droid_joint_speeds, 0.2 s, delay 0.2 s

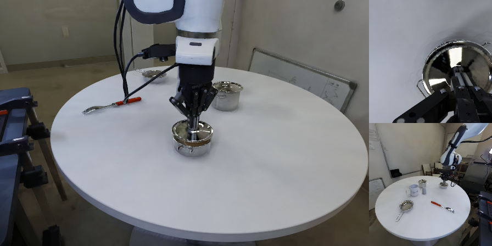R joints 5 34 -21 -119 22 151 46, 554 -167 66, 0 1 -100, 98 21 0, 2. Camera 314 -594 361, 39 77 -51, 90 -43 3

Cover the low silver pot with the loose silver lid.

[0.00, 0.00, 0.00, 0.00, 0.00, 0.00, 0.00, 0.66]
